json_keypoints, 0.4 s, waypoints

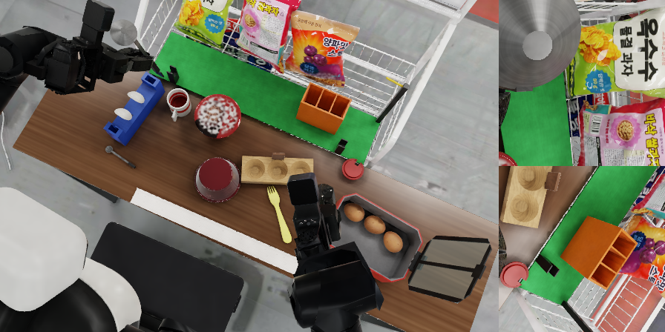R 413 -351 261, 66 5 -75, 44 -84 33, 0. L 553 133 233, 60 -22 -77, -18 -97 14, 14. Camera 175 -279 1249, 22 9 -97, 39 -92 0
{"right": {"points": [333.8, -357.5, 350.8, 408.4, -342.6, 257.4, 417.2, -359.3, 264.0]}, "left": {"points": [480.2, 159.3, 325.2, 549.6, 116.4, 235.6, 555.7, 149.4, 230.9]}}

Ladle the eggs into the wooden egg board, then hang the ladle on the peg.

{"right": {"points": [360.0, -369.5, 436.8, 416.5, -330.4, 337.9, 431.7, -341.7, 344.2]}, "left": {"points": [452.0, 104.7, 315.0, 532.3, 36.8, 256.3, 536.7, 53.6, 246.4]}}
